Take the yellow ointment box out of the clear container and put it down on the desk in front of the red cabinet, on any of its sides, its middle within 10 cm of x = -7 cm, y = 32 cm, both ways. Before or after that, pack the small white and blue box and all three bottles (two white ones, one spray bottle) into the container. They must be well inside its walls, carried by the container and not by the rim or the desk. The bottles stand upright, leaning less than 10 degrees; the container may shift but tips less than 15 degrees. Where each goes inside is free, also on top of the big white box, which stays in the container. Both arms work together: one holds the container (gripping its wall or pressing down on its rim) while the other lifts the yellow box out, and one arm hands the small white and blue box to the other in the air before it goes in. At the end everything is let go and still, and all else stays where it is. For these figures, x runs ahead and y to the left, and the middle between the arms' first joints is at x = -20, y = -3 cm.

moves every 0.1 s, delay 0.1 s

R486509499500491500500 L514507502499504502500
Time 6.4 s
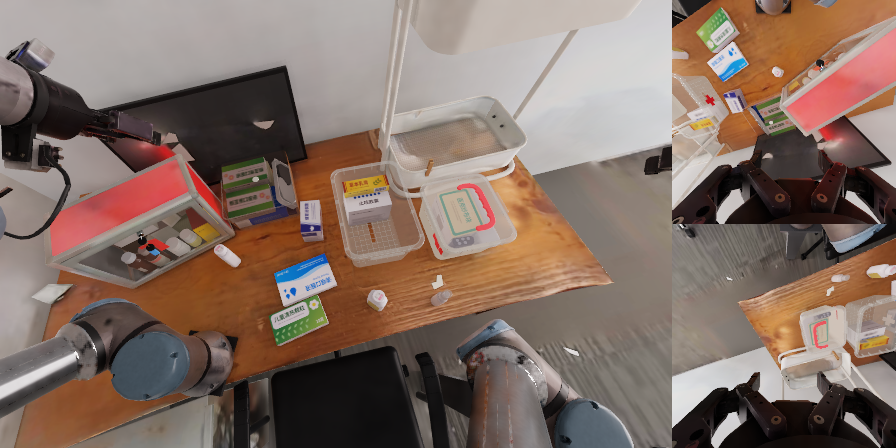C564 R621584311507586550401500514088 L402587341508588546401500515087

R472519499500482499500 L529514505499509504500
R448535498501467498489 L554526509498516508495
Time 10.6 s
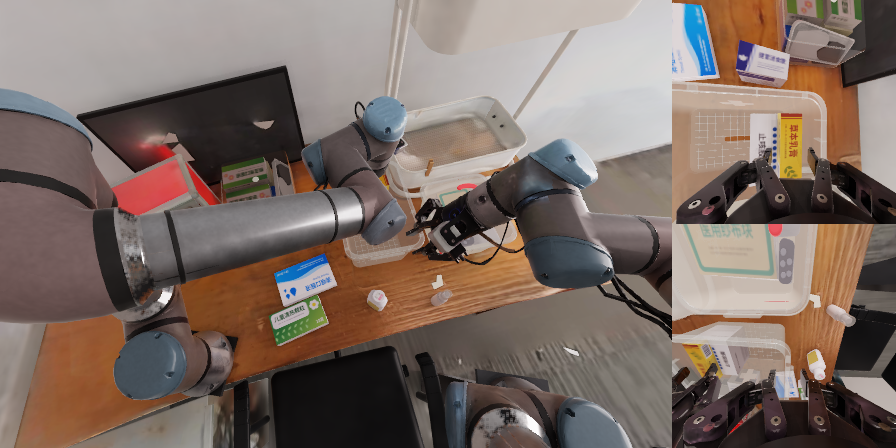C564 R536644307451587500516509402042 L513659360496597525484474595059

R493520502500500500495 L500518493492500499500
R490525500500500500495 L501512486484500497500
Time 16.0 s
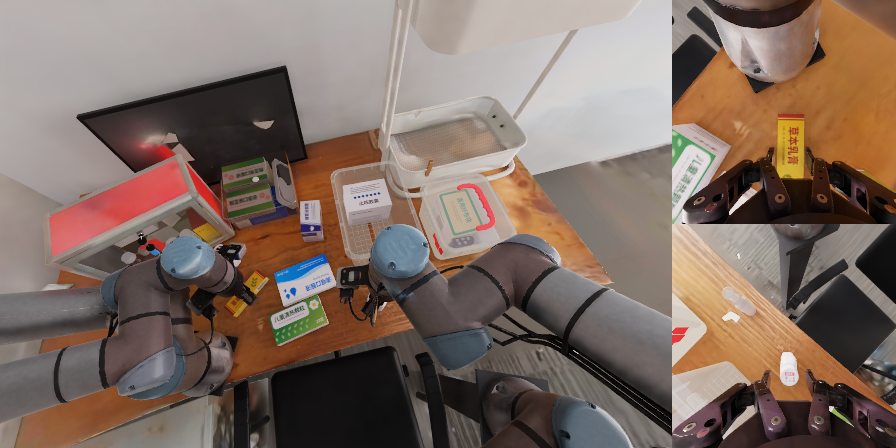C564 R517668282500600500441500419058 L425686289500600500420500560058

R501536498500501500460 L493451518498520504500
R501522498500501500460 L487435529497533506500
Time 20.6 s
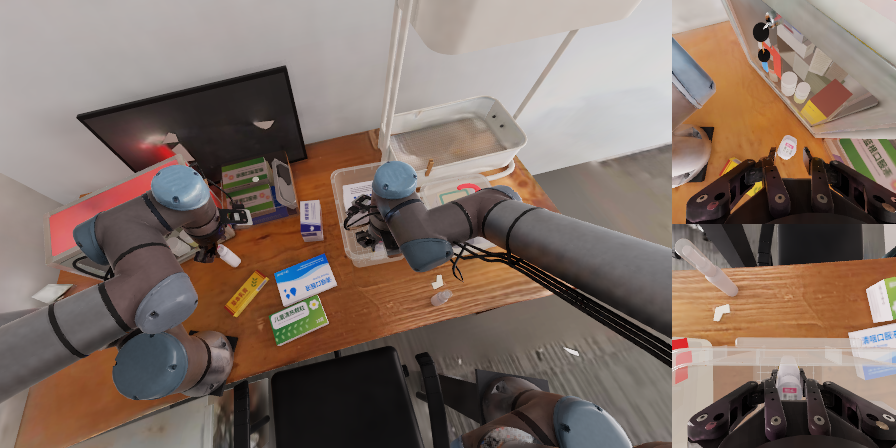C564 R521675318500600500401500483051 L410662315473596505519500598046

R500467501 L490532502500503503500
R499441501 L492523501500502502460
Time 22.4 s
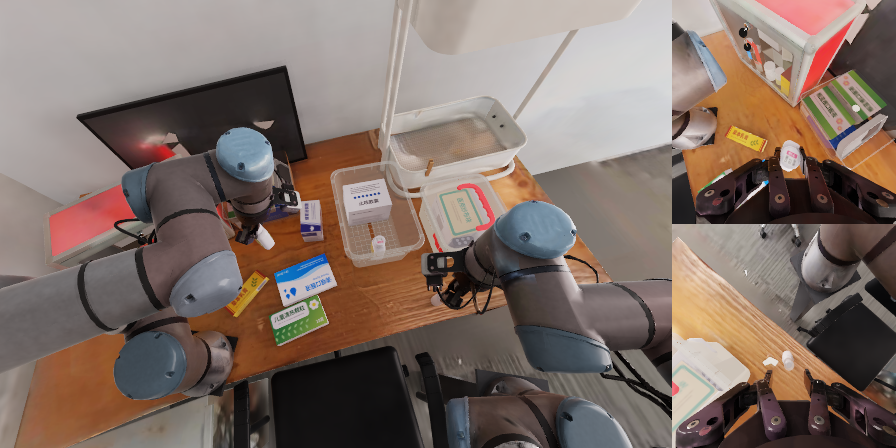C564 R558657283500600500440500420052 L447641320471596508528500596031

R503506497 L606451516500504500490
R502503499 L606452516500504500490
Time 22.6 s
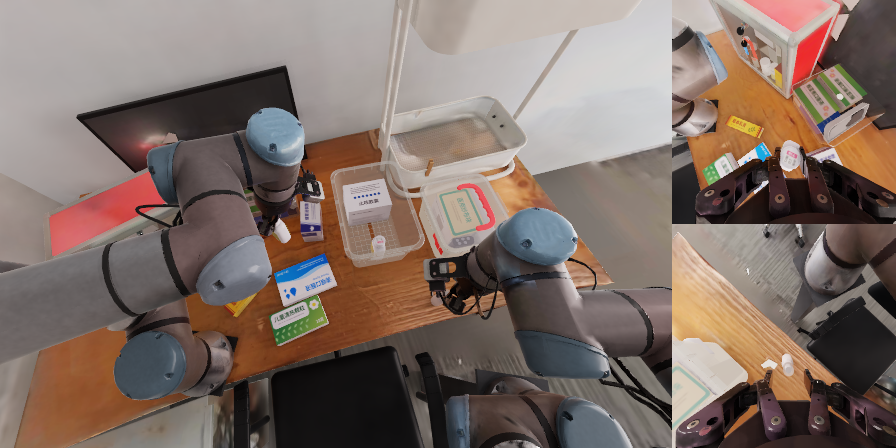C564 R559658282500600500442500419052 L460635322472596508529500596031

L606452516500504500490
L604455516500504500490
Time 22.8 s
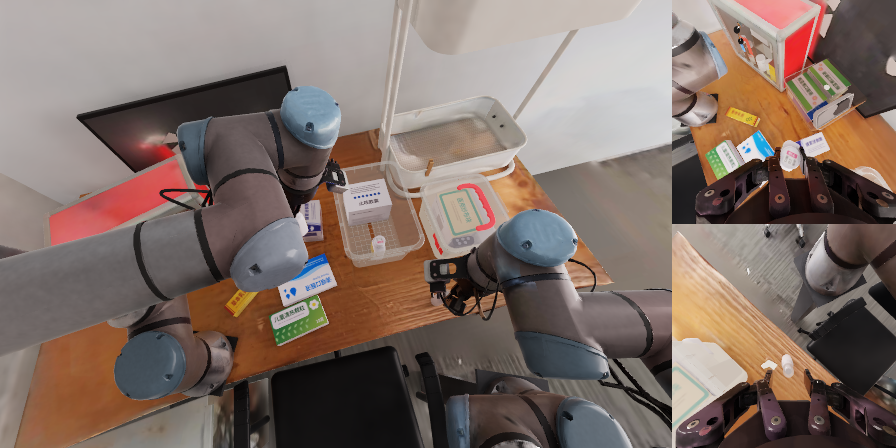C564 R559658282500600500442500419052 L473629324472596509531500595031

L601458516500503500490
L589474514500503500490
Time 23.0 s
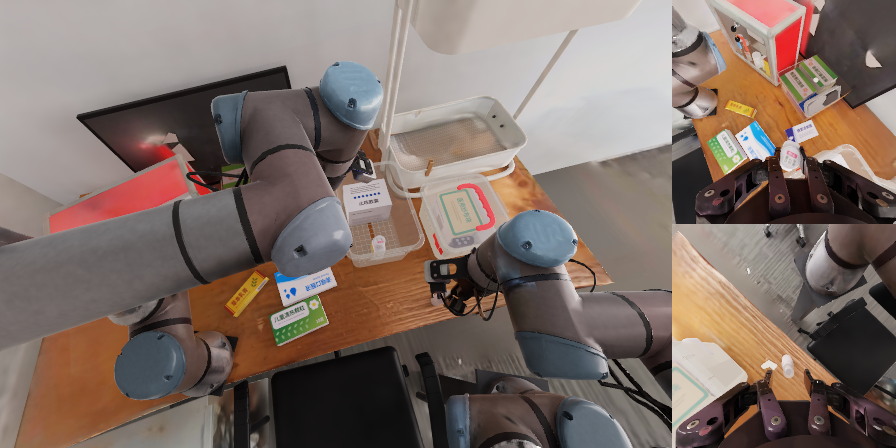C564 R559658282500600500442500418052 L488623327472596509533500595031

L578489512
L561516509
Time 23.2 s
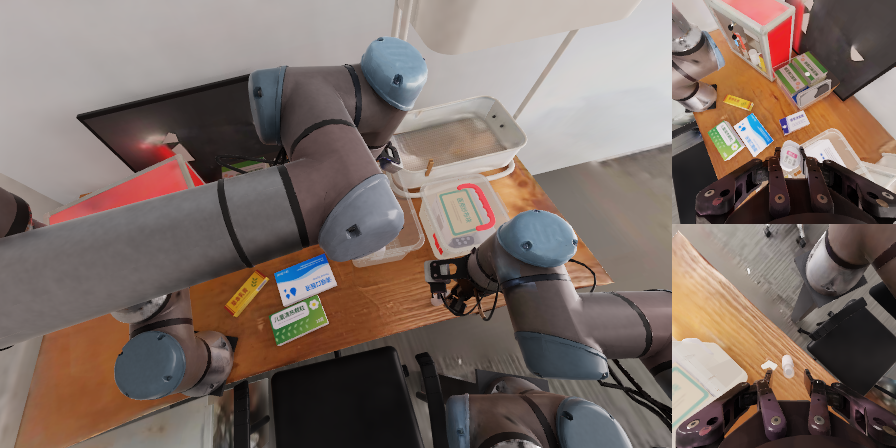C564 R559658282500600500442500418052 L496621328472596510533500594031

L548539506
L532566504
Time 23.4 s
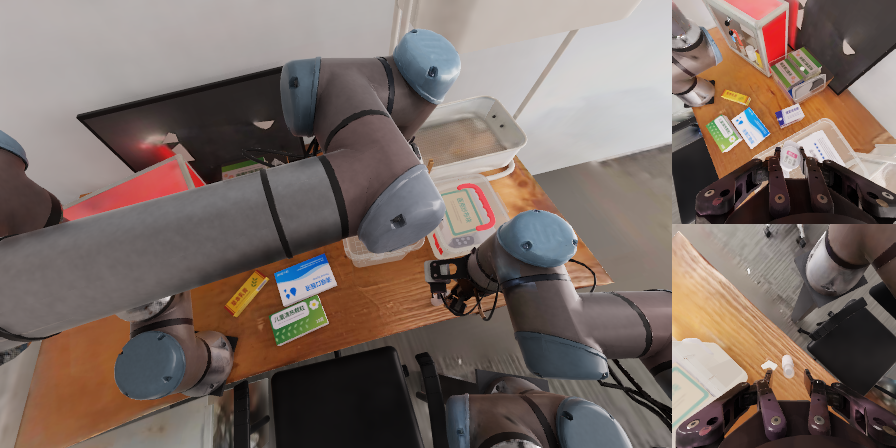C564 R559658282500600500442500418052 L504625329472596510534500594031

L520586502
L510600501
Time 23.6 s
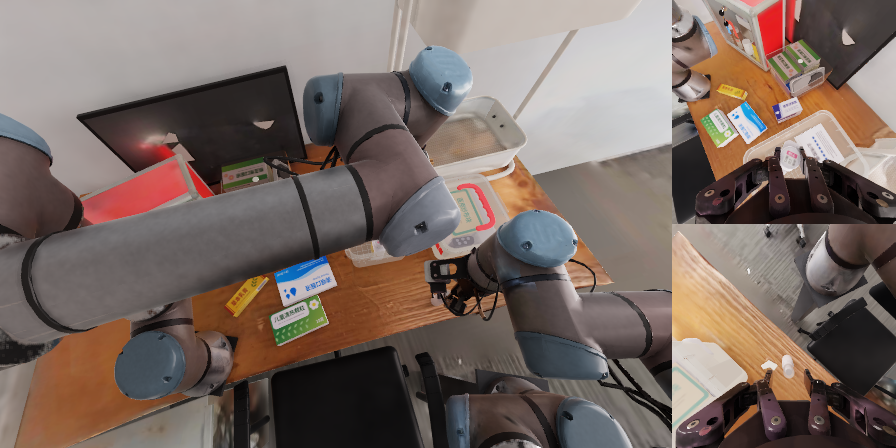C564 R559658282500600500442500418052 L507631330472596510534500594031

L504607500
L501595499
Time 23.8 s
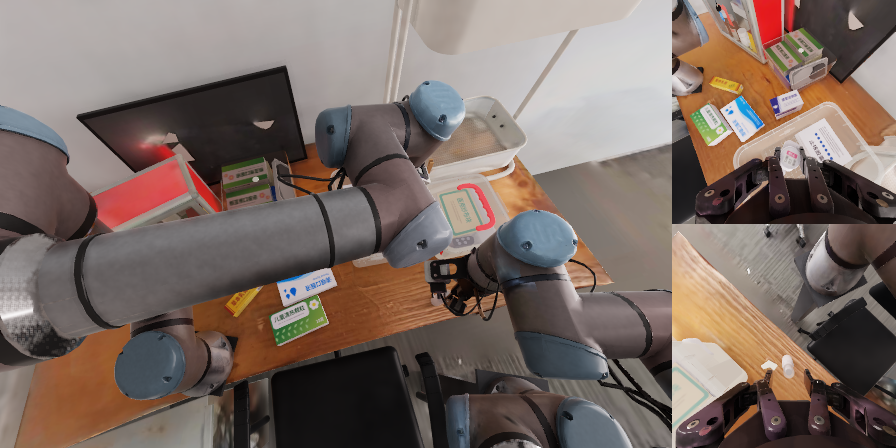C564 R559658282500600500442500419052 L508643330472596510534500594031

L500582498
L499564498
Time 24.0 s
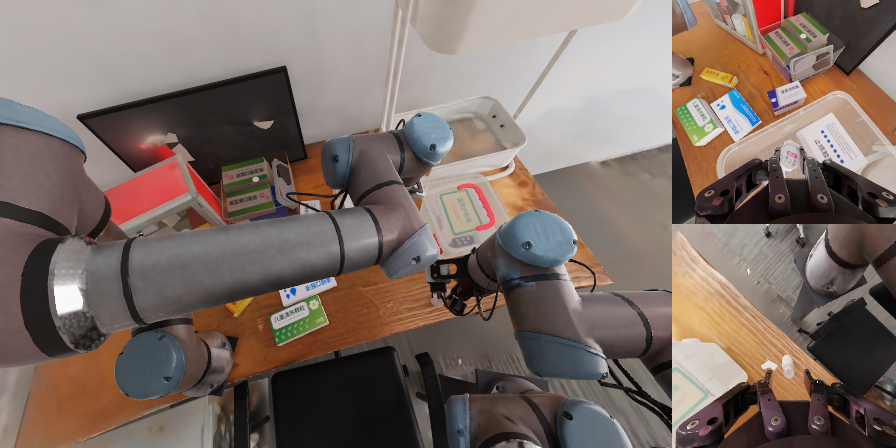C564 R559658282500600500442500419052 L508657330472596510534500594031

L499550498
L499533499
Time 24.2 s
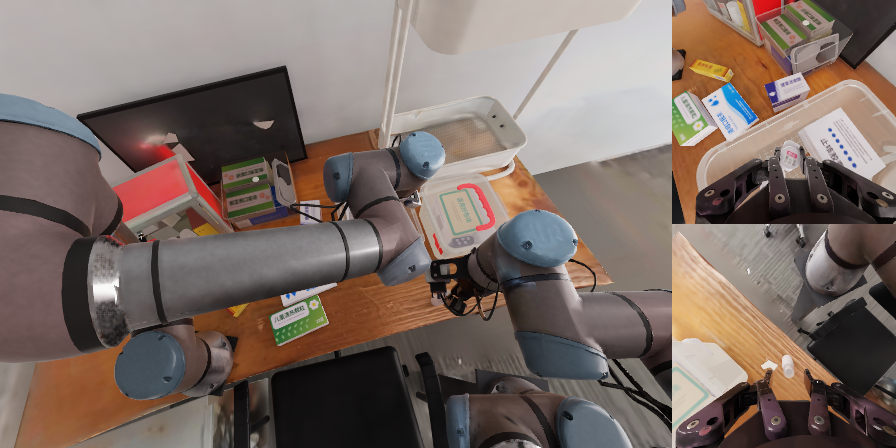C564 R559658282500600500442500419052 L508663330472596510534500594031

L499521499
L500512499
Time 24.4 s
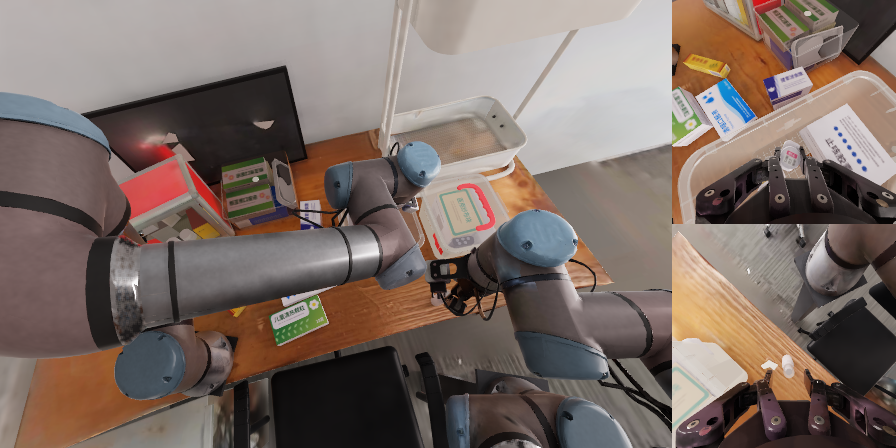C564 R559658282500600500442500419052 L508666330472596510534500594031

L500506499
L500504499
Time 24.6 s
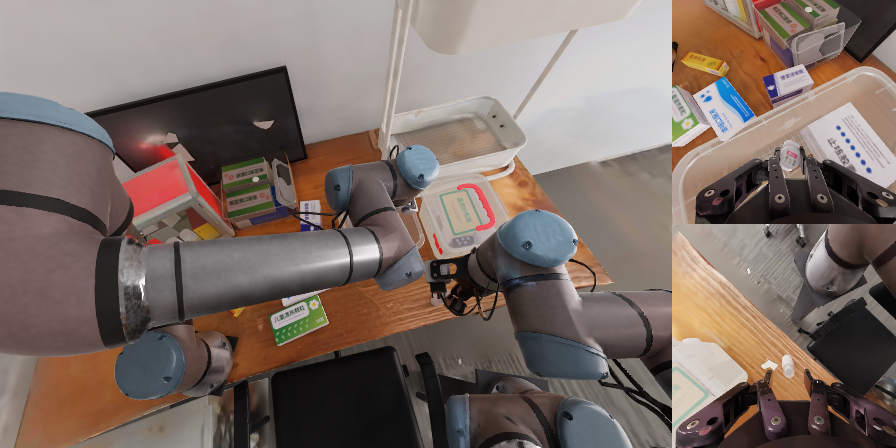C564 R559658282500600500442500419052 L508667330472596510534500594031

L500502499
hold
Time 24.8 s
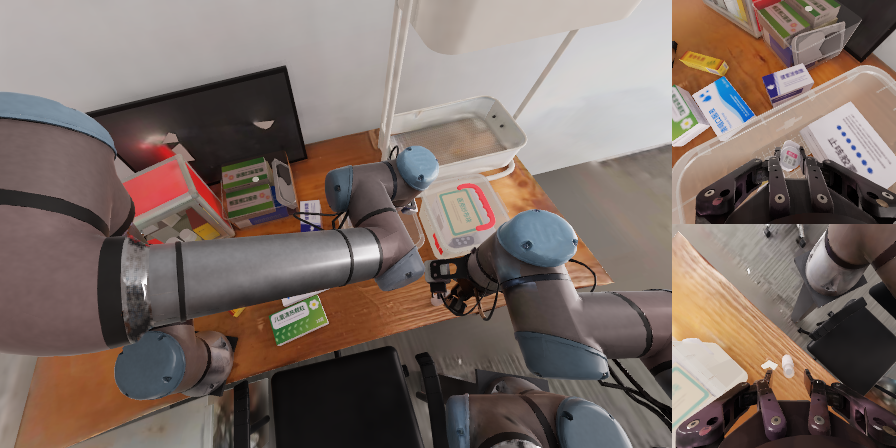C564 R559658282500600500442500419052 L508667330472596510534500594031

hold
hold
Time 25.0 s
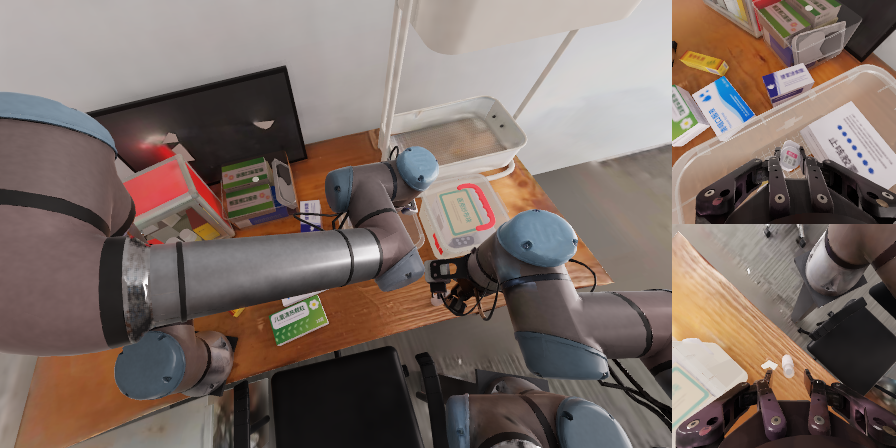C564 R559658282500600500442500419052 L508668330472596510534500594031

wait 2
R499516499 L500499500500501500517
R499532499 L500499500500501500517
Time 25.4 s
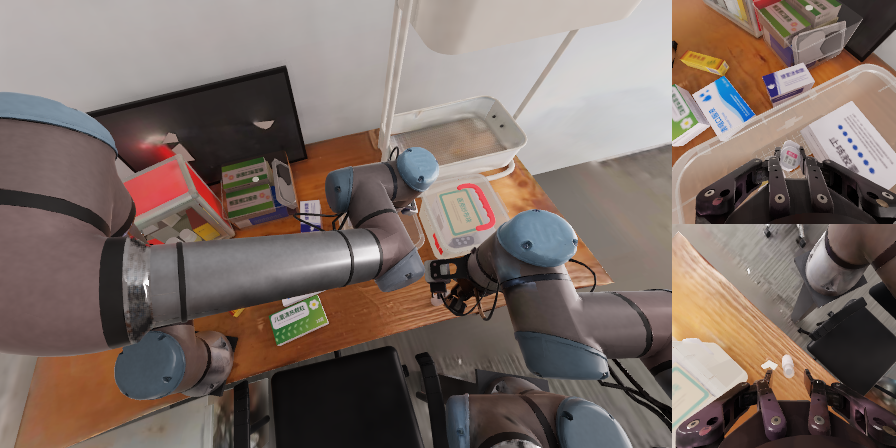C564 R559658282500600500442500419052 L508668330472596510534500594031

R499549498 L500499500500501500517
R499560498 L500499500500500500517
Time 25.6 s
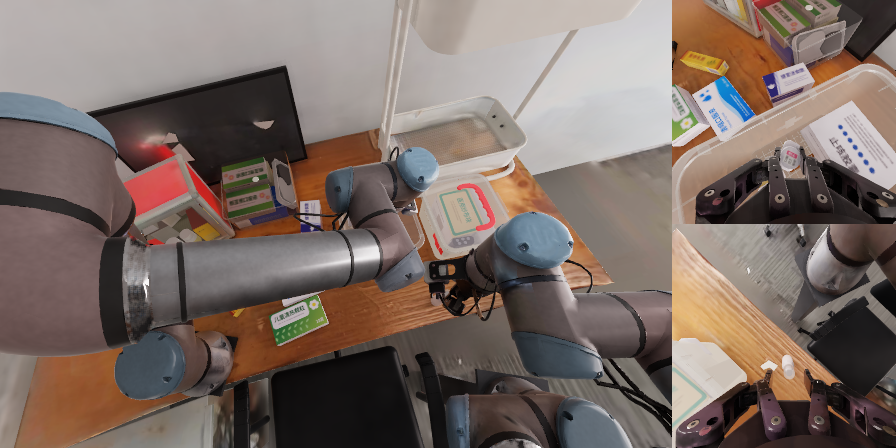C564 R559663282500600500442500418052 L508668330472595510534500594031

R499558498 L500485500501494499516
R499553498 L500471500501489498500
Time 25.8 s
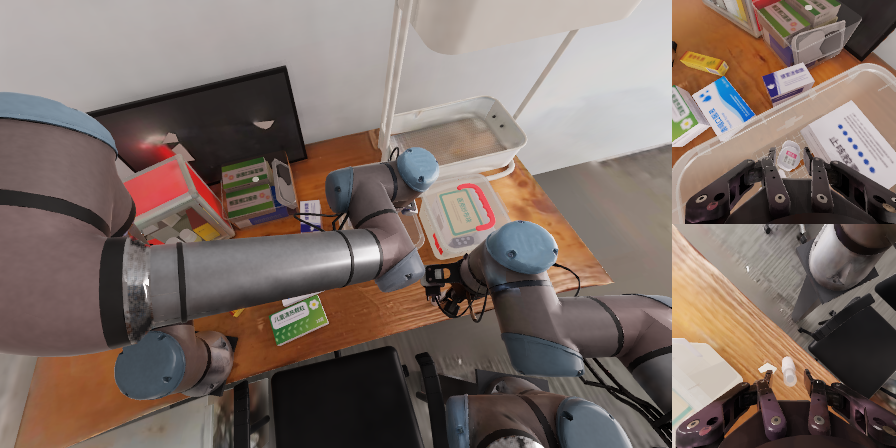C564 R559670282500600500442500418052 L508667330472595510534501594048

R500536498500500500460 L498454500501474495500
R500521498500500500460 L497442501501461492500
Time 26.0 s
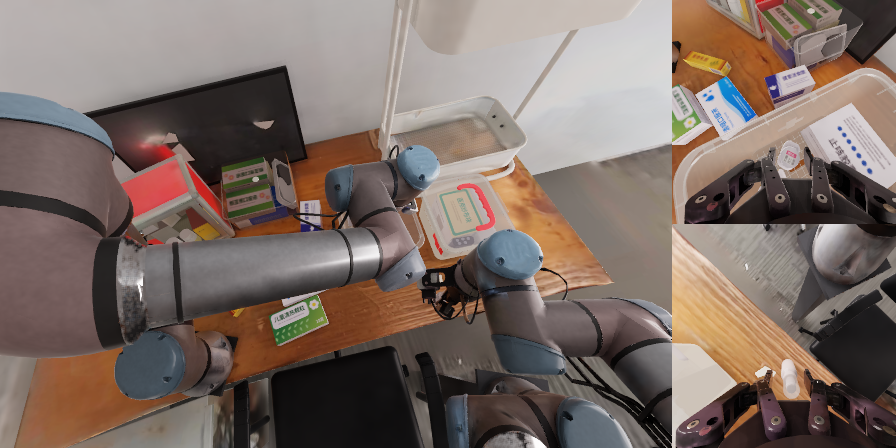C564 R559676282500600500442500418052 L508664329472596509529500596048

R500509498500500500460 L488441502502451489500
R500502499 L480443503502444488500
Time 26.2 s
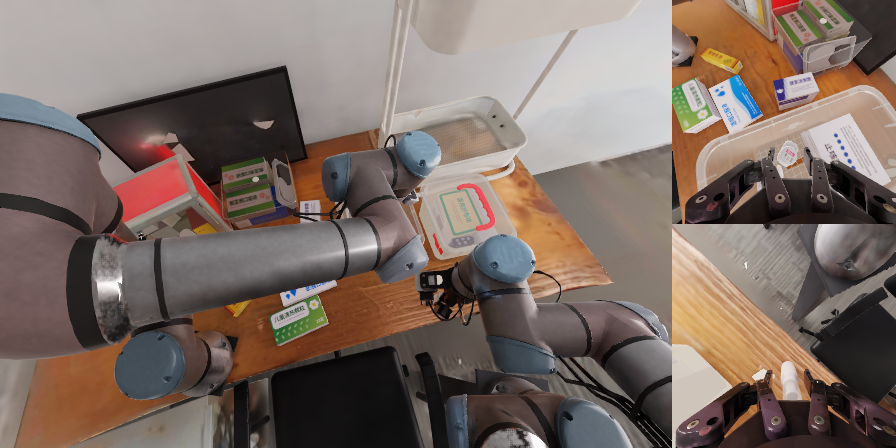C564 R559678282500600500442500418034 L507655330476597503506498600047

R500498499500500500460 L466453504502440488508
R500496499500500500472 L455463505502438487508
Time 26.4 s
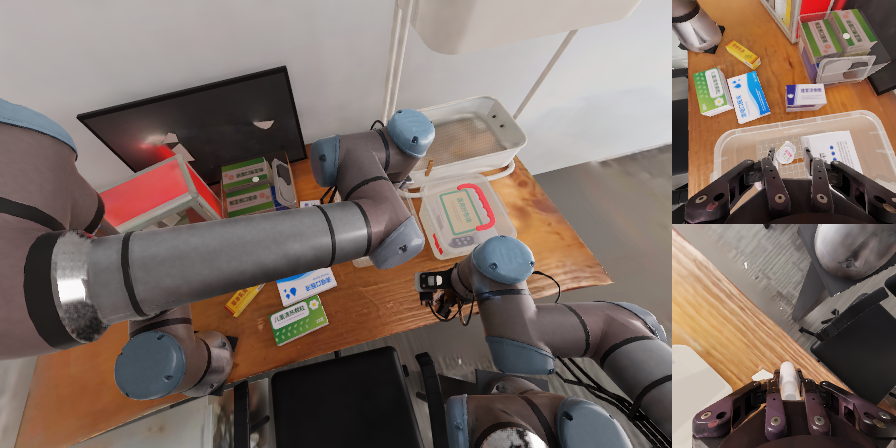C564 R559678282500600500442500418028 L505650330479598500488497599047

R500480499500500500472 L440477507501438487515
R500463501500500500472 L428490508501438487515
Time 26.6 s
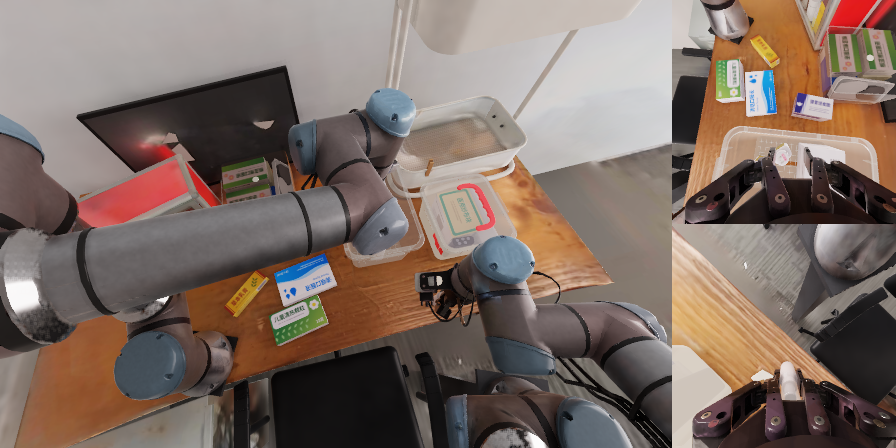C564 R559678282500600500442500418028 L499646331485599496463498593052

R497436506 L424503509501438487517
R494414510 L423513509502437487514
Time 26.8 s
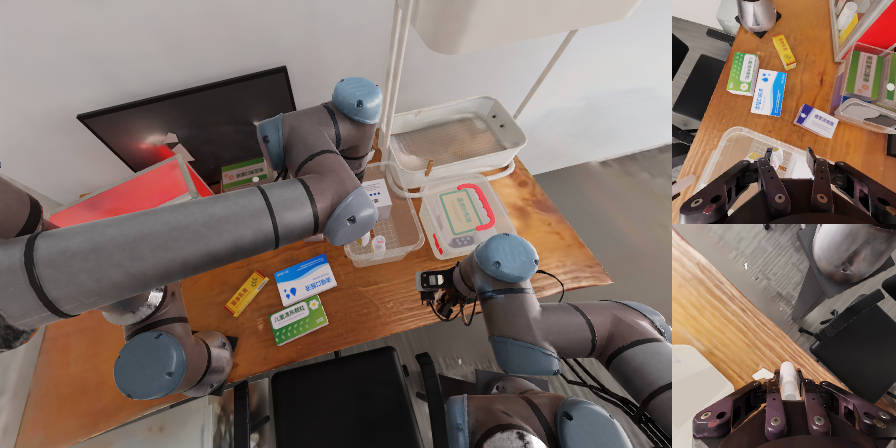C564 R559673282500600500442500418028 L490645332492599494440500580060

R486401522500497500490 L432525508502437488514
R480394532500493500490 L440534508502437488512
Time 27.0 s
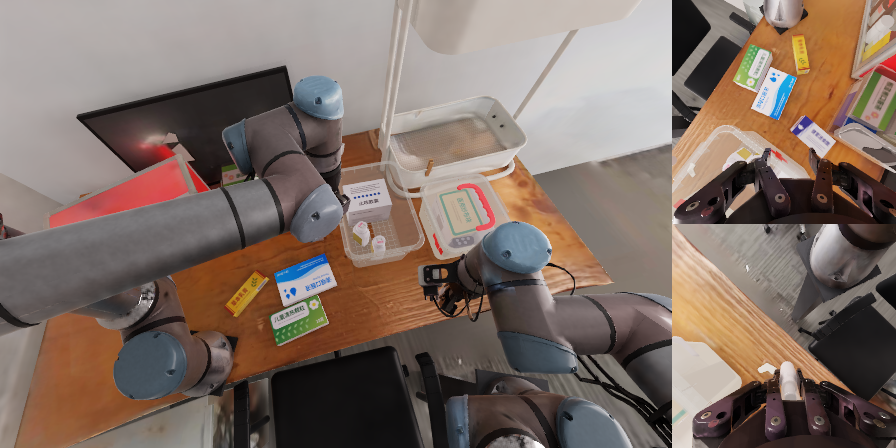C564 R557659285500600500443500418028 L479648333500600494418504557068

R470400548500482500490 L456544507501438487507
R462409562500471500490 L468551506501439487505
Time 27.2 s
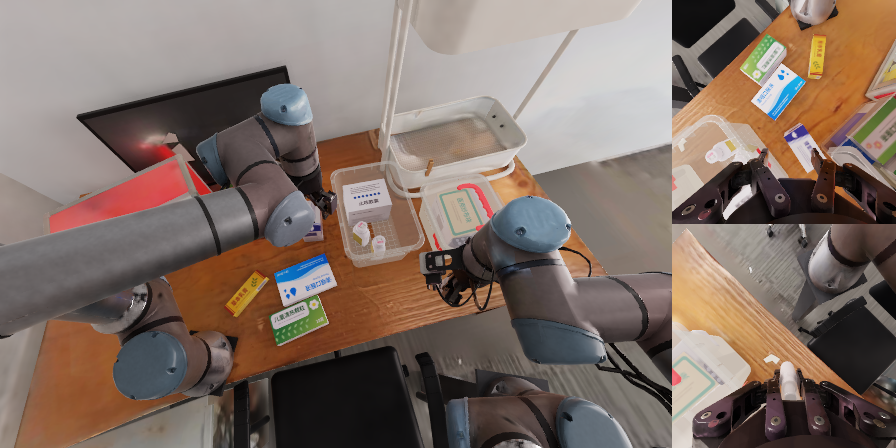C564 R555649288500600500445500416028 L474651334505600495408507540072

R454425575500464500490 L482551504501449489500
R449438584500461500490 L491549503501459491500
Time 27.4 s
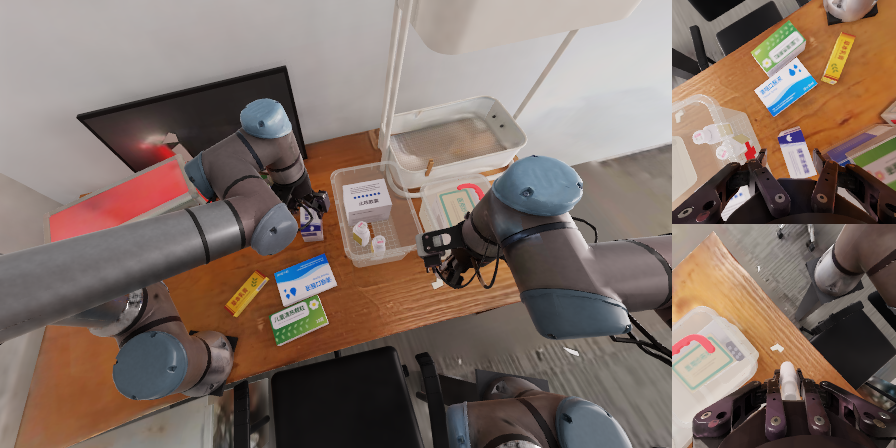C564 R549636298500600500461500408028 L471659335513599498401513511074

R450458581500458500490 L496535501501472494500
R454475576500457500490 L499524500500483497500
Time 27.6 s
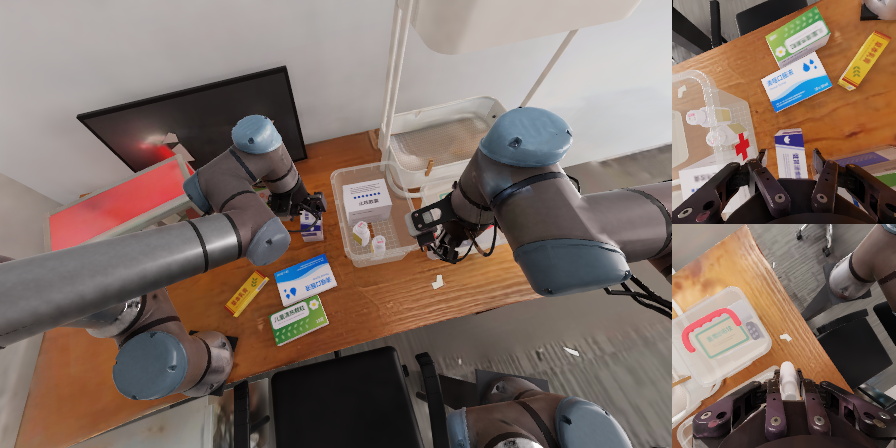C564 R545631306500600500473500404028 L470663335515599500401515500074

R460505565500458500490 L500513500500491498500
R465529557500459500490 L500507500500496499500
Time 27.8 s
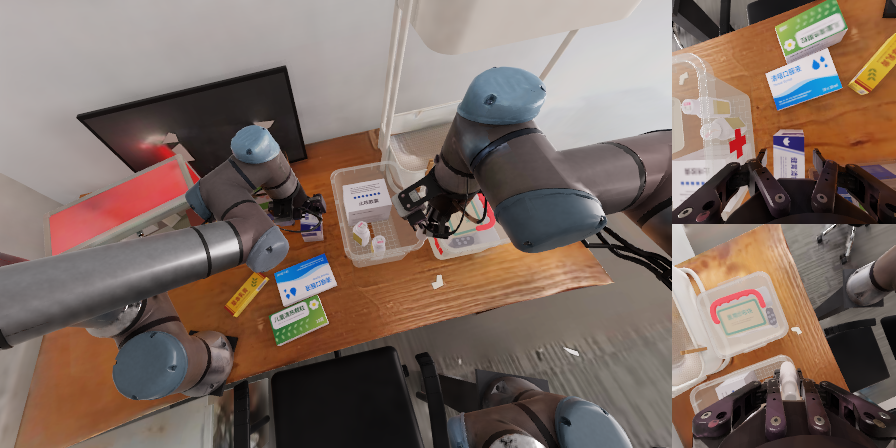C564 R538630317500600499495499400028 L470666335517599501402517494074

R472560546501470500490 L500504500
R478584537501480500490 L500502500
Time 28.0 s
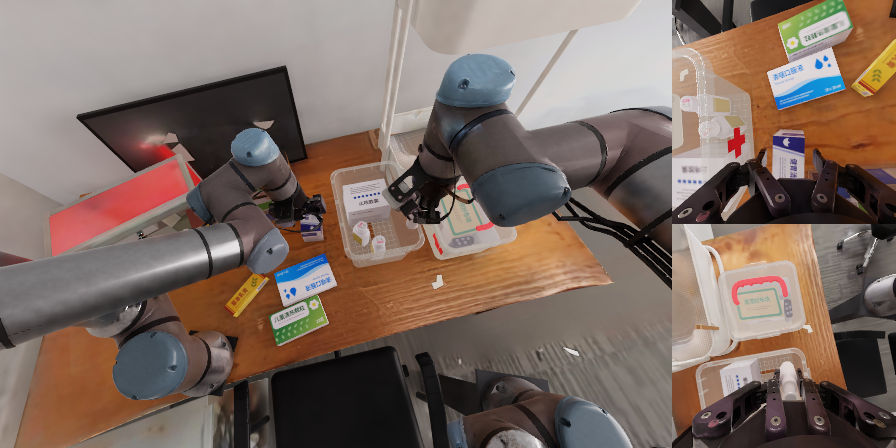C564 R535633322500600499507499400028 L470666335517599502402517493074

R484601526501489500490
R489612517500495500490
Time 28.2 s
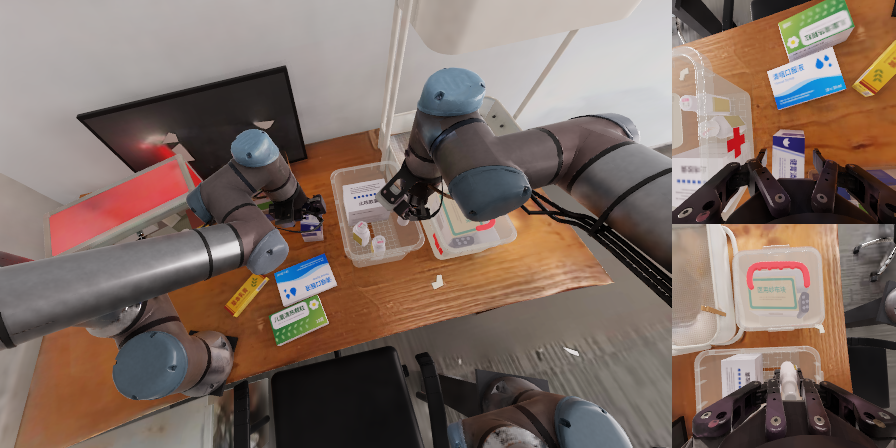C564 R533644327500600500514500401028 L470667335517599502402517493074

R494602509
R497590504
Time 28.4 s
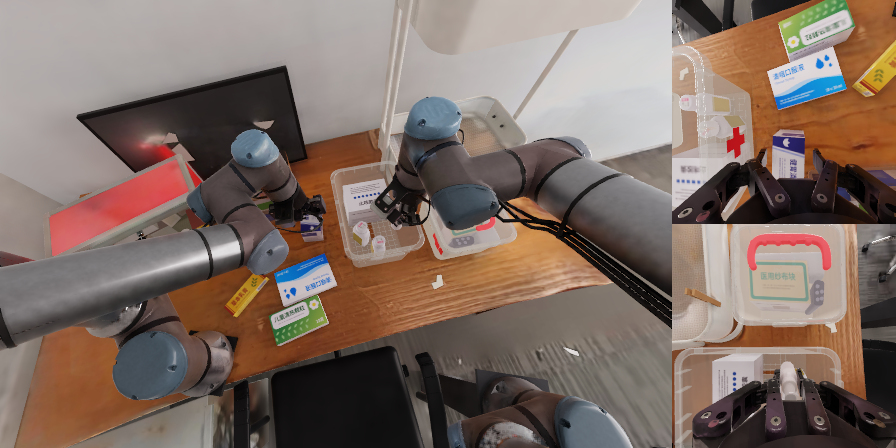C564 R532660329500600500516500401028 L470667335517599502402517493074

R499570501
R499555499
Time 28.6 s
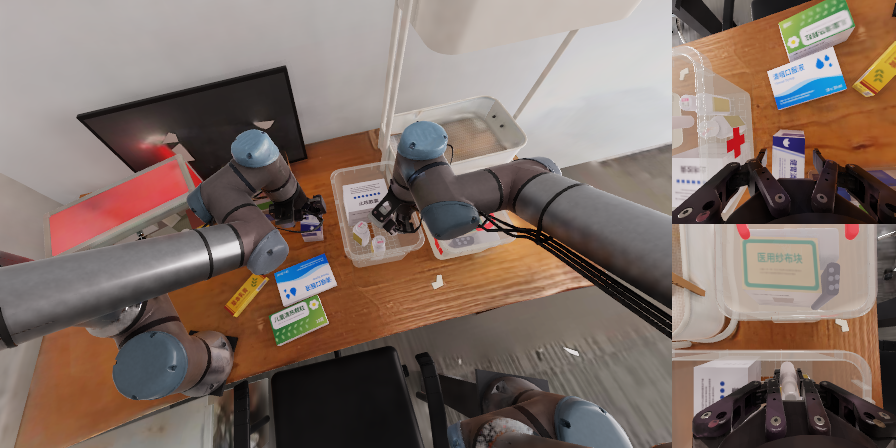C564 R531667329500600500516500401028 L470667335517599502402517493074

R500536499
R500523499
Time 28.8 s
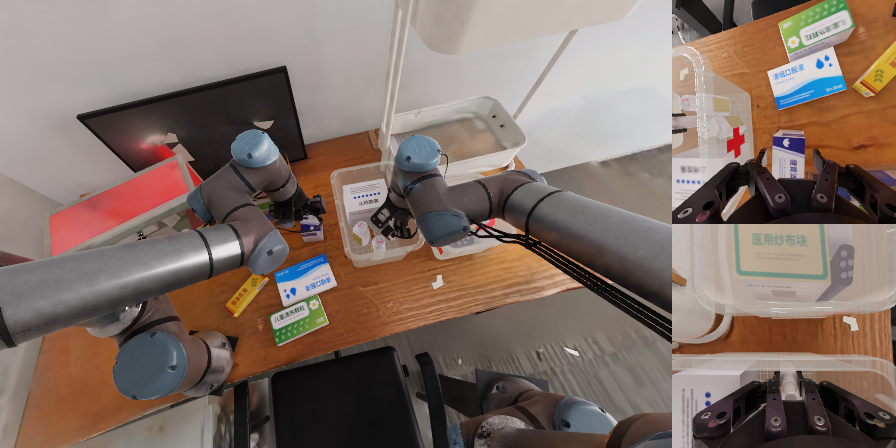C564 R531674329500600500516500401028 L470667335517599501402517493074

R500512499
R500506499
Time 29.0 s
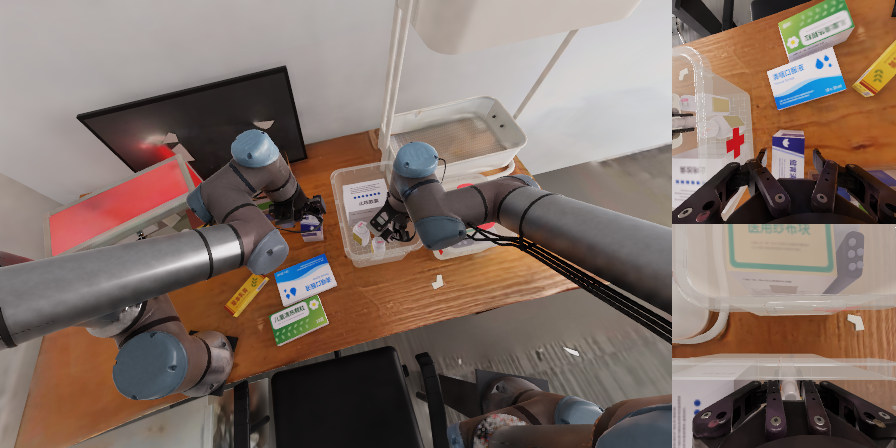C564 R531676329500600500516500401028 L470667335517599501402517493074

R500503499
R500502499
